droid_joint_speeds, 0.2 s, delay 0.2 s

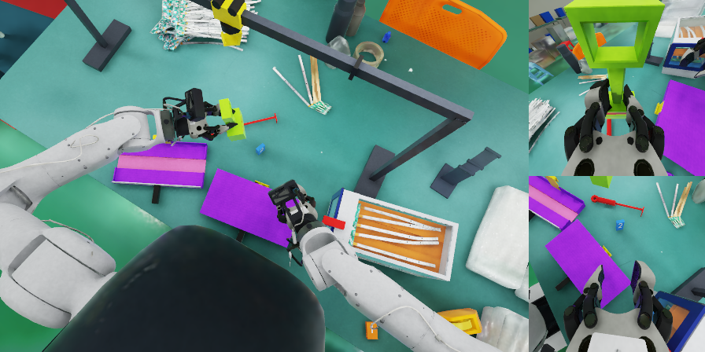R joints -4 -43 -18 -126 -22 26 24, 358 18 164, 45 65 -61, 86 -51 8, 50. L joints 95 -23 -82 -110 47 -24 10, 439 238 245, 67 -72 -17, -74 -65 -17, 20. Camera 198 -7 982, 20 12 -97, 52 -85 0

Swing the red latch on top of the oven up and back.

[0.30, 0.05, 0.01, 0.02, 0.14, -0.43, 0.40, 0.59, -0.31, 0.16, -0.04, 0.18, -0.56, -0.21, -0.38, 1.00]
